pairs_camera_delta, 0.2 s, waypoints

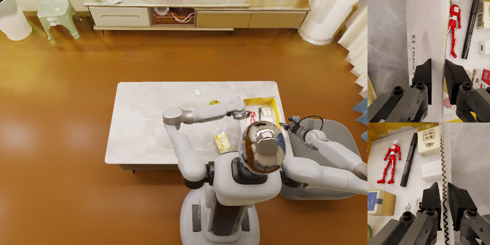R 628 6 1520, -24 -27 93, 96 8 27, 12. L 401 -30 1535, 40 16 90, 90 -24 -36, 17. Camera 1584, 0 -45 -89

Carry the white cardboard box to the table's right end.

R: position x=+24 y=+17 z=+22 rotation rx=-0.6 ry=+0.6 rz=+0.7 grip=-12 | L: position x=+23 y=+9 z=+25 rotation rx=-0.1 ry=+0.1 rz=+1.1 grip=-17
